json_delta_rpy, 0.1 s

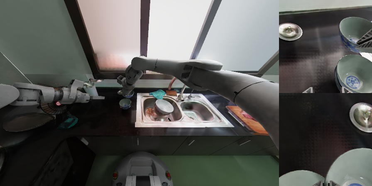R 615 161 145, 42 31 -85, 81 -55 20, 4. L 511 320 209, 63 -46 -63, -42 -88 22, 27. Base. Camera 54 25 615, 79 0 -62, 0 -100 0

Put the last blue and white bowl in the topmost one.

{"right": {"position": {"x": -2.9, "y": 0.6, "z": 1.6}, "rotation": {"roll": -0.2, "pitch": -0.4, "yaw": 0.0}, "grip": 0.00}, "left": {"grip": 0.24}}
